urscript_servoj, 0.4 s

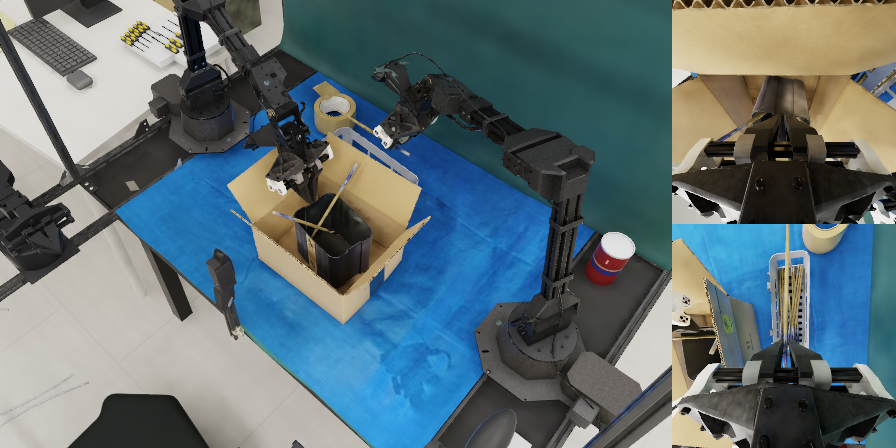R joints -23 16 -2 16 58 -22, 150 3 175, -9 38 -92, 98 -11 -14, 3. L joints -9 4 20 1 46 169, -65 50 143, -4 -33 -94, 100 2 -5, 0. Camera -617 -523 1074, 46 41 -79, 67 -74 0
servoj([-0.4000, 0.2794, -0.0366, 0.2765, 1.0143, -0.3764]) # right
rq_move(239) # right
servoj([-0.1579, 0.0780, 0.3463, 0.0102, 0.8116, 2.9517]) # left
rq_move(255) # left

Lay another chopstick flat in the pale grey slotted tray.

servoj([-0.3990, 0.3184, -0.0041, 0.2790, 0.9820, -0.4067]) # right
rq_move(255) # right
servoj([-0.1533, 0.0885, 0.3457, 0.0046, 0.8249, 2.9561]) # left
